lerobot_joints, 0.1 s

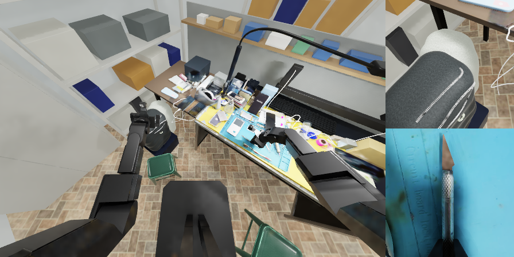R joints -17 33 16 -53 -12 49 40, 498 -370 14, 18 19 -97, 71 -70 -1, 7. L joints 5 -9 0 87 -1 1 -34, 602 283 162, 84 12 -52, 3 -98 -17, 99. Torso joints 0. Base. Camera 220 27 675, 50 -1 -87, 0 -100 0
{"right_j1.pos": -16.6, "right_j2.pos": 33.3, "right_j3.pos": 16.4, "right_j4.pos": -53.0, "right_j5.pos": -11.7, "right_j6.pos": 49.0, "right_j7.pos": 40.1, "right_grip.pos": 7, "left_j1.pos": 4.6, "left_j2.pos": -9.3, "left_j3.pos": 0.2, "left_j4.pos": 86.5, "left_j5.pos": -0.8, "left_j6.pos": 0.6, "left_j7.pos": -33.6, "left_grip.pos": 99, "t1.pos": 0.0, "forward.pos": 0.0, "left.pos": 0.0, "turn_left.pos": 0.0}

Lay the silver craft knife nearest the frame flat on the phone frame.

{"right_j1.pos": -16.6, "right_j2.pos": 33.3, "right_j3.pos": 16.3, "right_j4.pos": -53.2, "right_j5.pos": -13.1, "right_j6.pos": 49.3, "right_j7.pos": 42.3, "right_grip.pos": 1, "left_j1.pos": 4.6, "left_j2.pos": -9.3, "left_j3.pos": 0.2, "left_j4.pos": 86.5, "left_j5.pos": -0.8, "left_j6.pos": 0.6, "left_j7.pos": -33.6, "left_grip.pos": 99, "t1.pos": 0.0, "forward.pos": 0.0, "left.pos": 0.0, "turn_left.pos": 0.0}
